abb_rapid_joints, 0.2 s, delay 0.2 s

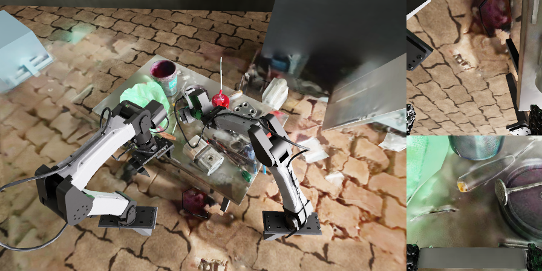R joints 43 132 99 -5 5 5, 466 110 78, 64 47 -61, 59 -81 0, 84. L joints -29 74 71 -90 14 -76, 140 186 175, -17 -18 -97, 73 -68 0, 94. Camera -172 25 876, 53 1 -85, 3 -100 1
T_ROB_R: MoveAbsJ [43.3,132.0,99.1,-4.6,5.4,4.8], vmax, fine, tool0;
T_ROB_R: g_MoveTo 84.2;
T_ROB_L: MoveAbsJ [-29.1,74.5,71.0,-90.0,14.3,-76.0], vmax, fine, tool0;
T_ROB_L: g_MoveTo 93.6;

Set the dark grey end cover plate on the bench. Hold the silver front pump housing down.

T_ROB_R: MoveAbsJ [43.1,134.3,105.0,-11.4,5.1,4.8], vmax, fine, tool0;
T_ROB_R: g_MoveTo 43.5;
T_ROB_L: g_MoveTo 94.0;
